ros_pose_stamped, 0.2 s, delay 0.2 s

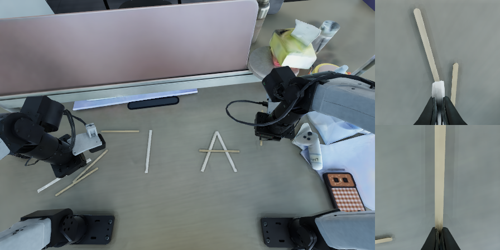R 267 -244 55, -1 0 -100, -22 -98 0, 4. L 177 325 54, 0 1 -100, -78 -62 0, 7. Camera 60 -3 554, 44 1 -90, 1 -100 -1
right_pose: {position: {x: 0.2670, y: -0.2440, z: 0.0545}, orientation: {x: 0.994, y: -0.110, z: -0.004, w: 0.000}}
right_gripper: {position: 0.0043}
left_pose: {position: {x: 0.1769, y: 0.3245, z: 0.0539}, orientation: {x: -0.901, y: 0.433, z: 0.002, w: 0.003}}
left_gripper: {position: 0.0075}

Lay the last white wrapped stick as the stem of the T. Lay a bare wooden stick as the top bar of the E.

right_pose: {position: {x: 0.2712, y: -0.2048, z: 0.0550}, orientation: {x: 1.000, y: 0.023, z: 0.000, w: 0.002}}
right_gripper: {position: 0.0000}
left_pose: {position: {x: 0.2081, y: 0.3013, z: 0.0536}, orientation: {x: -0.954, y: 0.300, z: 0.005, w: 0.001}}
left_gripper: {position: 0.0000}
